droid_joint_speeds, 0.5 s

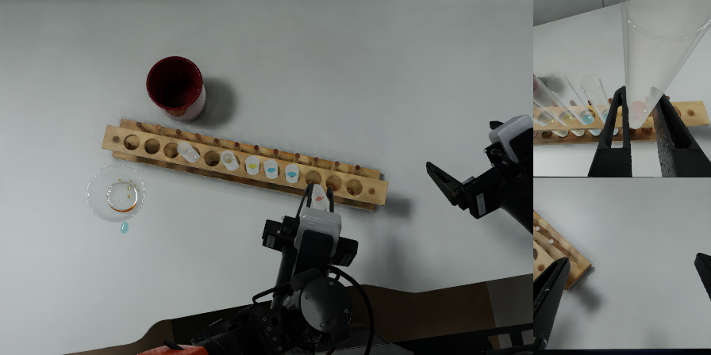R joints 6 84 -23 -25 14 -13, 313 -251 169, 70 33 -63, 42 -91 -1, 94. L joints -69 117 -49 -49 48 -12, 274 -54 192, 90 -32 -29, -34 -94 -2, 17. Camera 178 23 935, 17 -2 -99, -12 -99 0

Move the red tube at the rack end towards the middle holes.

[0.00, 0.00, 0.00, 0.00, 0.00, 0.00, 0.00, 0.47, -0.29, 0.79, -0.69, -0.39, 0.22, 0.98]
